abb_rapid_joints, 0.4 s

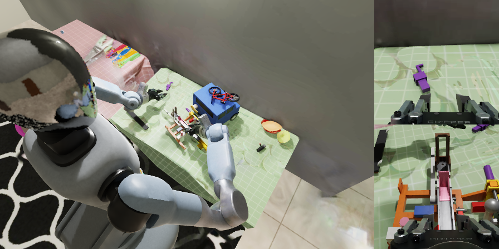R joints -19 59 -32 79 23 -24 -43, 483 51 67, 9 72 -69, 98 -17 -5, 33. L joints 12 -31 62 -91 -86 -12 -37, 585 337 58, 83 7 -55, 6 -100 -3, 37. Camera -15 -393 1122, 41 36 -84, 67 -75 0
T_ROB_R: MoveAbsJ [-19.3,59.0,-32.1,79.0,23.2,-24.0,-42.8], vmax, fine, tool0;
T_ROB_R: g_MoveTo 32.5;
T_ROB_L: MoveAbsJ [12.0,-31.3,62.2,-90.7,-85.5,-11.8,-36.7], vmax, fine, tool0;
T_ROB_L: g_MoveTo 37.0;

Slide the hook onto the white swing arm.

T_ROB_R: g_MoveTo 33.3;
T_ROB_L: MoveAbsJ [14.3,-38.1,59.8,-86.5,-89.0,-17.5,-47.3], vmax, fine, tool0;
T_ROB_L: g_MoveTo 36.4;
